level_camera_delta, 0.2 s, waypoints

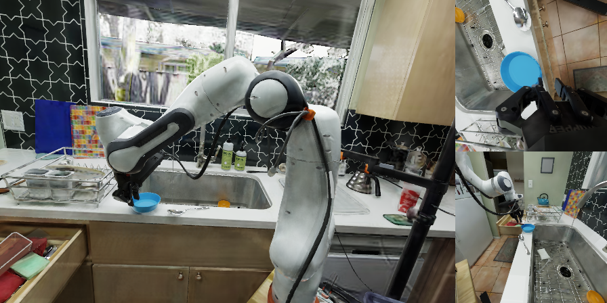R -298 426 718, 7 95 29, -24 30 -92, 31. Camera 505, 3 28 96, 99 -10 0

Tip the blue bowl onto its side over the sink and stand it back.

R499496508501499499501
